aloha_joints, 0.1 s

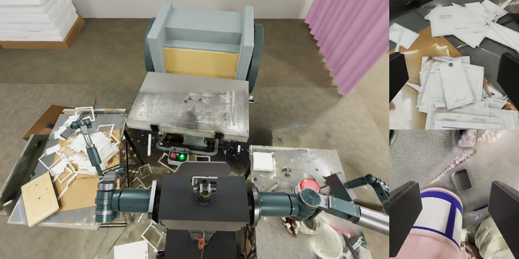R joints -11 -22 -17 -90 108 66 43, 164 -732 95, 3 22 -98, -95 -30 -10, 53. L joints -116 -69 67 -84 14 81 -30, 515 885 180, 33 58 -75, 87 -50 0, 73. Camera -190 21 1320, 54 3 -84, 3 -100 -1
[-2.027, -1.207, 1.172, -1.474, 0.250, 1.407, -0.529, 0.92, -0.199, -0.378, -0.301, -1.575, 1.883, 1.149, 0.745, 0.66]

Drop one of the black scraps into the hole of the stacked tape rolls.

[-2.027, -1.207, 1.172, -1.474, 0.250, 1.407, -0.529, 0.93, -0.219, -0.388, -0.350, -1.601, 1.910, 1.050, 1.050, 0.67]
